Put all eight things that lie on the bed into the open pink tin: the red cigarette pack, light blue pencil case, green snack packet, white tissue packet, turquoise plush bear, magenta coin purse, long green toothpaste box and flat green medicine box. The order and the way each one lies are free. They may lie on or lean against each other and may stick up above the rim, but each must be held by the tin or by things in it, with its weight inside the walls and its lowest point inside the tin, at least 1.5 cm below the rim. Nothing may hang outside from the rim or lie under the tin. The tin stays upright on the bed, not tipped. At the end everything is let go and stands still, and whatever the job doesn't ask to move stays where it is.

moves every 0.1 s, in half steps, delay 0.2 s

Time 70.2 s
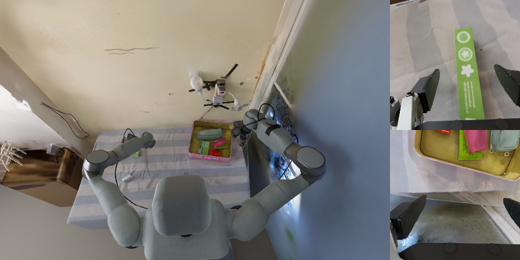C558 R572790414498598521489479597100e618689324 L376826413435574516523499597069e388721337

L503540494
L502526500
L502520502
L500512502500500502460
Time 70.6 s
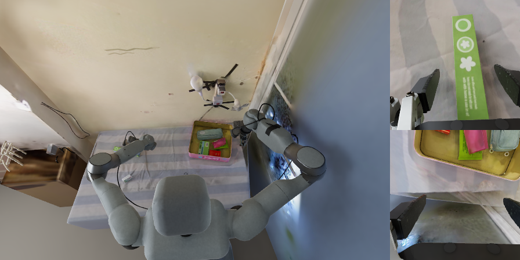C558 R572790414498598521489479597100e618689324 L376832413435574515522500597069e389726337

L500504502500500500460
L500500502500500500460
L500500500500500500461
L502500500500500500470
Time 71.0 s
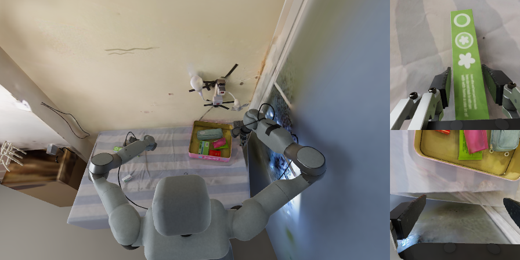C558 R572790414498598521489479597100e618689324 L376833413435574515522500598030e390727337

L502500500500500500472
L500500500500500500473
L502500500500500500473
L502480502
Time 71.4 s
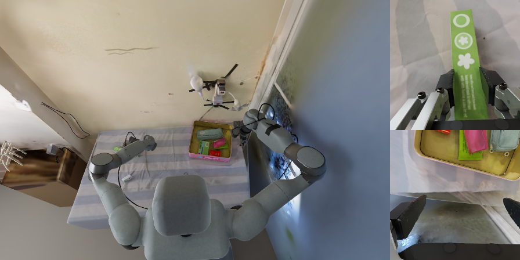C558 R572790414498598521489479597100e618689324 L376833413435574515522500598028e389726337

L502458502
L499426506e476464487
L497406504e472452484
L503396506
L503392508
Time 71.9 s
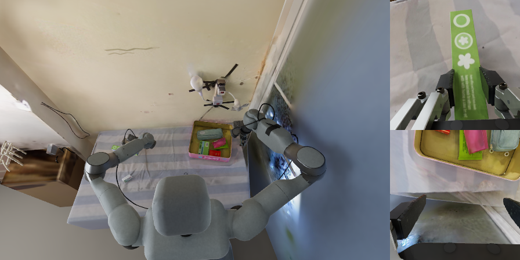C558 R572790414498598521489479597100e618689324 L376819412435574514521501598028e386719335

L505406507500504500490
L507418507
L507454505e498464498
L501482506e502478500
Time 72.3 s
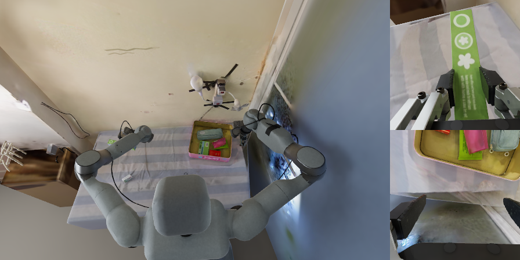C558 R572790414498598521489479597100e618689324 L377802413435575515523501597028e383711333

L498498502
hold
L501498504
L501498504
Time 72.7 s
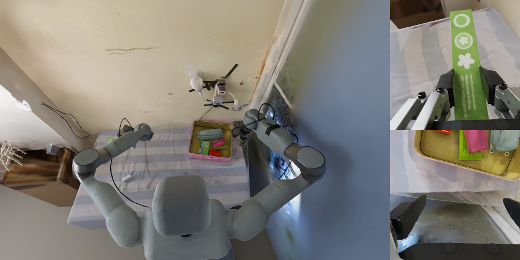C558 R572790414498598521489479597100e618689324 L377801413435575515523501597028e383708333

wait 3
L529500510493514495490
L559502514483526490490
L547500513489518490490
L546498514491518491490
L559502514487526490490
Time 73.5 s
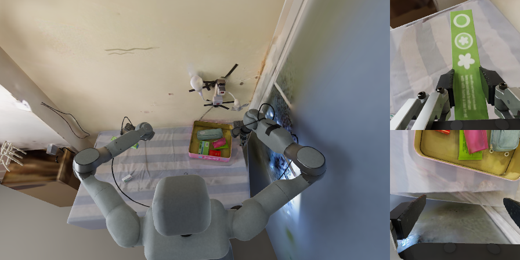C558 R572790414498598521489479597100e618689324 L385801415441579516534506594028e384707334

L545498512493520493490
L547500511491520493490
L559502512487528490490
L545498512493520493490
